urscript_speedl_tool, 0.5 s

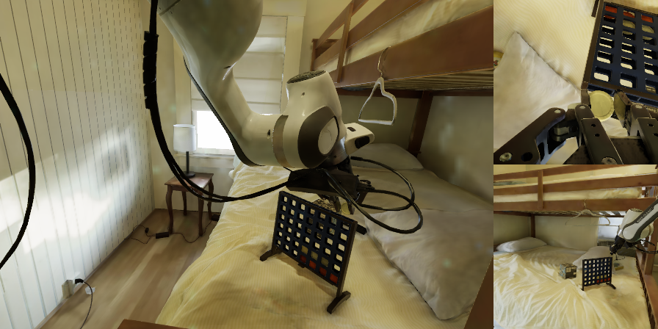R 256 260 540, 45 85 28, -75 19 64, 30. Camera 640, 1 28 96, 100 -4 0

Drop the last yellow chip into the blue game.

speedl(in_tool([-0.021, 0.002, 0.032, -0.01, -0.08, 0.32]), a=5)
rq_move(255)
